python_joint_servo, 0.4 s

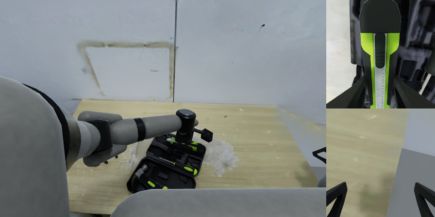R joints 39 50 53 -113 19 45 -53, 360 -536 147, 57 9 -82, 17 -99 1, 89. L joints -36 12 -72 -81 -35 44 -66, 461 -23 67, 1 0 -100, -95 30 0, 35. Torso joints 720. Base. Camera 65 59 699, 69 1 -72, 0 -100 -2
right.servo_j([0.681, 0.875, 0.932, -1.979, 0.339, 0.789, -0.925])
right.gripper.move(0.089)
left.servo_j([-0.634, 0.206, -1.249, -1.414, -0.605, 0.767, -1.145])
left.gripper.move(0.035)
torso.move(0.720)
base.move(0.000, 0.000, 0.000)

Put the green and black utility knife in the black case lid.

left.servo_j([-0.617, 0.189, -1.243, -1.380, -0.614, 0.750, -1.133])
left.gripper.move(0.000)
